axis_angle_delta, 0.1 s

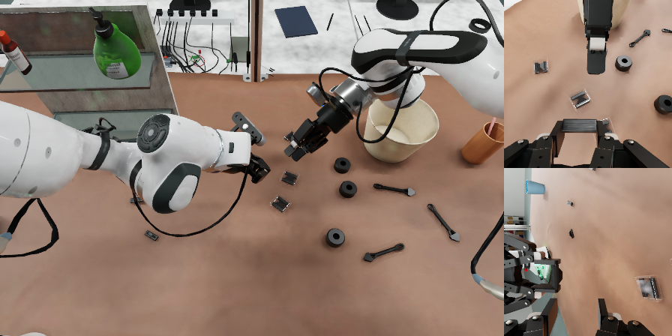R 484 -99 199, -47 70 -54, 27 -46 -84, 48. L 450 -17 196, 32 -54 -78, -82 -57 6, 40. Camera 14 2 887, 53 0 -85, 2 -100 1

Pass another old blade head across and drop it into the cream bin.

right position: 0.8 1.7 0.3; rotation: 0.78 0.02 -0.62 3.8; gripper: 4.8
left position: 1.2 -1.5 -1.1; rotation: 0.28 -0.60 -0.75 3.2; gripper: 0.0
